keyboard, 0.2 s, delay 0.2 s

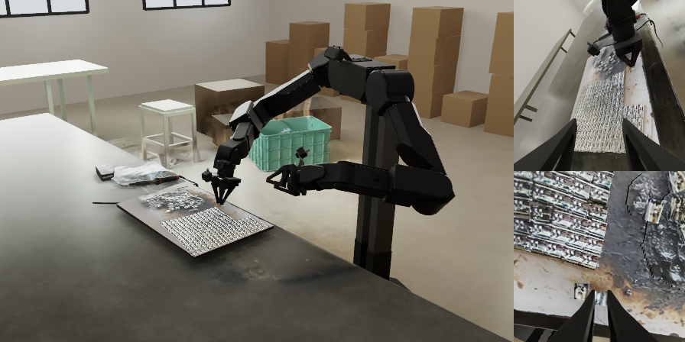R -126 759 1778, -18 96 -21, -76 0 64, 12. L 52 622 1601, -86 28 44, 50 64 58, 46. Camera 803, 0 34 94, 100 0 0

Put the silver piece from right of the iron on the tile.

R> a1 w1 z15 L> x1
